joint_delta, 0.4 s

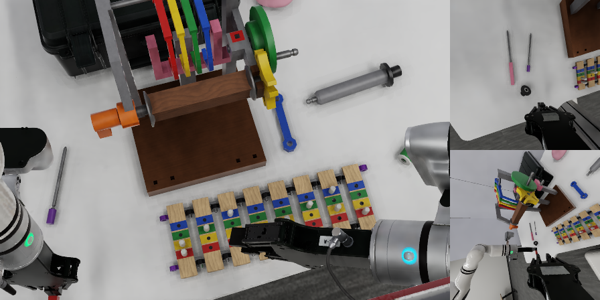R joints -22 108 -129 -115 59 40 34, 220 12 209, 38 77 -51, -25 -44 -86, 22. L joints -46 -89 143 65 106 72 160, 259 247 60, -20 1 -98, -26 -96 4, 4. Camera 110 69 822, 32 -9 -94, -27 -96 0

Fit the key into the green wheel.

R500500500500500500500501 L473499430473408553416496
